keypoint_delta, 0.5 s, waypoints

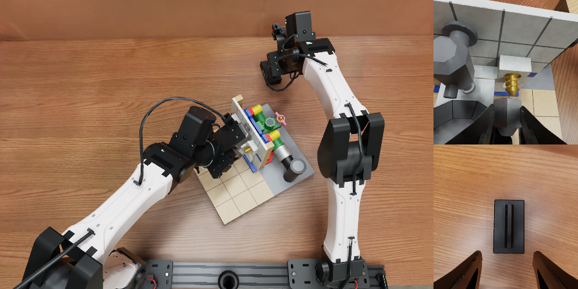R 184 784 557, -13 87 48, 97 0 25, 49. L 46 724 254, 67 70 26, 48 -14 -87, 21. Camera 888, 0 93 36, 100 0 0

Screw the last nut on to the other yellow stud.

R500500500504500501496500499 L502505508498496503519494465
